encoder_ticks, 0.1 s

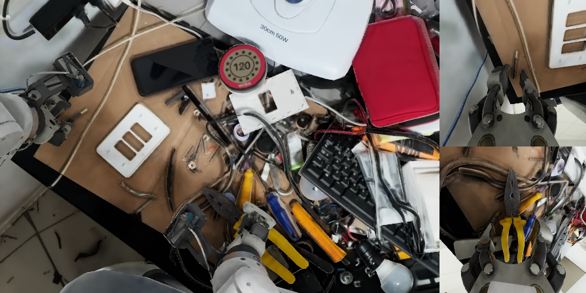R joints -42 -56 1 -125 -77 14 84, 277 -34 48, 46 15 -88, 88 -24 42, 79. L joints 99 -48 -90 -115 49 -11 -72, 323 334 31, 29 -12 -95, -45 -89 -2, 20. Camera 224 -13 1126, 15 7 -99, 40 -92 0
1566,1411,2060,625,1168,2207,3007,79,3171,1507,1022,738,2610,1917,1225,20

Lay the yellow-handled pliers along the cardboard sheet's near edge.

1580,1406,2044,641,1181,2216,2993,78,3169,1530,1042,747,2605,1928,1242,19
